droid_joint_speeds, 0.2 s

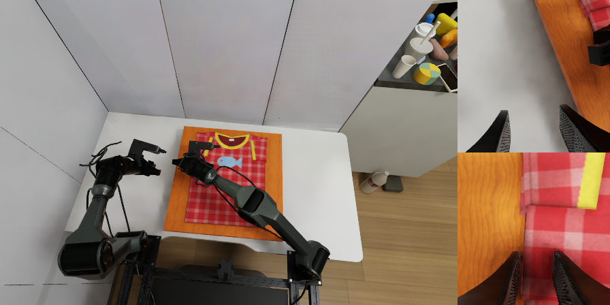R joints 60 145 -134 -23 68 69, 341 155 110, 42 8 -91, 1 -100 -9, 26. L joints 8 64 -45 -15 47 31, 272 312 214, 46 -12 -88, -24 -97 0, 40. Camera -104 -17 1090, 47 3 -88, 10 -99 2

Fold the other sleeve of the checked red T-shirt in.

[0.01, 0.01, -0.02, 0.01, 0.02, -0.01, 1.00, 0.00, 0.00, 0.00, 0.00, 0.00, 0.00, 0.59]
